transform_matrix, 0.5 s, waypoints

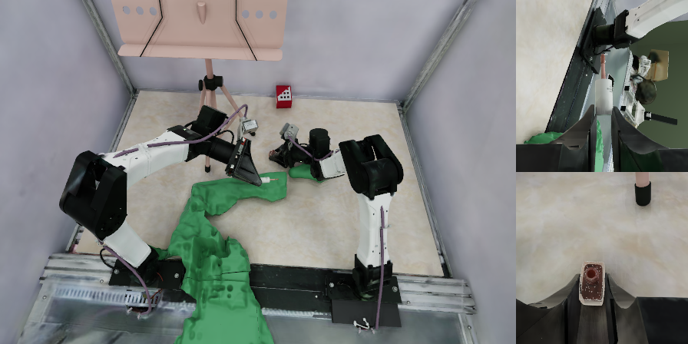R 437 -43 24, 38 89 -27, 92 -39 1, 21. L 224 5 205, -20 -93 -30, -33 -23 92, 14. Camera -157 -11 860, 52 2 -85, 6 -100 1
right matrix: 0.090 0.922 0.376 0.437 0.250 -0.386 0.888 -0.043 0.964 0.014 -0.266 0.024; gripper: 0.021
left matrix: 0.924 -0.326 -0.201 0.224 -0.282 -0.227 -0.932 0.005 0.258 0.918 -0.302 0.205; gripper: 0.014

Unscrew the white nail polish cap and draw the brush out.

right matrix: 0.106 0.941 0.322 0.432 0.241 -0.339 0.910 -0.037 0.965 -0.019 -0.262 0.023; gripper: 0.011
left matrix: 0.910 -0.375 -0.177 0.237 -0.271 -0.212 -0.939 -0.001 0.314 0.902 -0.295 0.208; gripper: 0.009
